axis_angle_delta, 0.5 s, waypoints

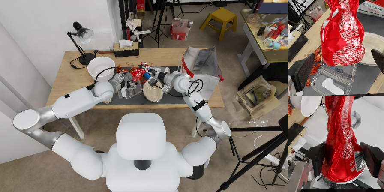R 596 6 353, 62 77 -15, -29 40 87, 54. L 549 61 309, 71 -44 -55, -67 -66 -34, 84. Camera -193 -14 1192, 56 1 -83, -2 -100 -2

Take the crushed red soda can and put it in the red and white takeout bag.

right position: 1.0 -5.5 4.9; rotation: 0.16 0.51 -0.84 13.0; gripper: 1.3
left position: -4.0 1.1 2.9; rotation: -0.32 0.69 0.65 0.2; gripper: 8.4
